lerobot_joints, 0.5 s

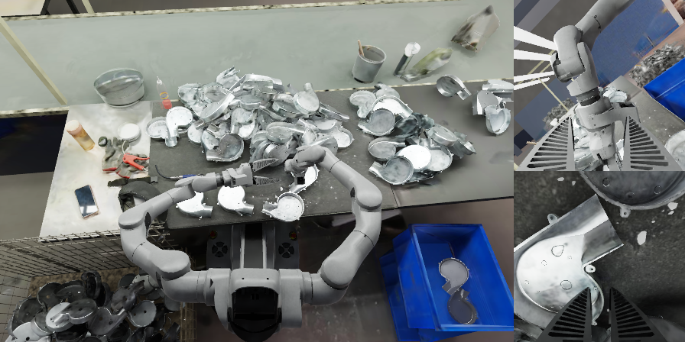R joints -2 -43 -97 -80 -49 47 46, 627 -182 32, 32 5 -95, -13 99 1, 28. L joints 27 56 88 -94 -26 -37 -13, 519 -89 240, 24 -97 -4, -76 -16 -63, 79. Camera -107 13 1402, 47 -1 -88, 2 -100 2
{"right_j1.pos": -2.0, "right_j2.pos": -43.3, "right_j3.pos": -96.6, "right_j4.pos": -79.7, "right_j5.pos": -49.3, "right_j6.pos": 46.9, "right_j7.pos": 45.6, "right_grip.pos": 23, "left_j1.pos": 27.0, "left_j2.pos": 55.7, "left_j3.pos": 87.9, "left_j4.pos": -94.0, "left_j5.pos": -25.9, "left_j6.pos": -37.1, "left_j7.pos": -12.6, "left_grip.pos": 66}

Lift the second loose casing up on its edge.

{"right_j1.pos": -2.0, "right_j2.pos": -43.3, "right_j3.pos": -96.6, "right_j4.pos": -79.9, "right_j5.pos": -49.2, "right_j6.pos": 46.8, "right_j7.pos": 45.7, "right_grip.pos": 0, "left_j1.pos": 27.9, "left_j2.pos": 56.8, "left_j3.pos": 88.0, "left_j4.pos": -94.4, "left_j5.pos": -25.0, "left_j6.pos": -38.1, "left_j7.pos": -12.0, "left_grip.pos": 67}
